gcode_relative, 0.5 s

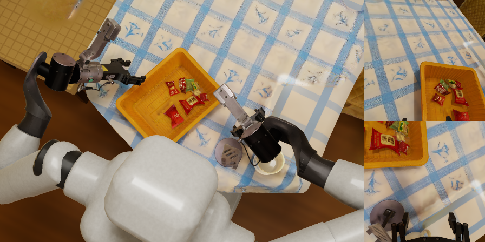R 328 -91 136, 33 16 -93, 87 -43 24, 69. L 316 266 128, 50 -48 -72, -36 -87 34, 70. Camera 46 -26 1400, 16 8 -98, 45 -89 0

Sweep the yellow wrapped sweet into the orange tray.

M2
